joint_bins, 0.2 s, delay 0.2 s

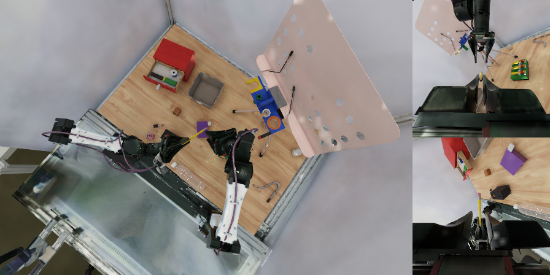R joints 24 88 91 -54 -32 68, 290 -49 288, 28 70 -66, -42 -53 -74, 32. L joints -65 58 25 44 -13 52, 209 17 286, 61 -77 20, -42 -53 -74, 8. Camera 170 -107 1087, 13 8 -99, 60 -80 1

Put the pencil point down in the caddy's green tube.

128 128 127 130 128 128 86 129 128 128 127 129 128 0
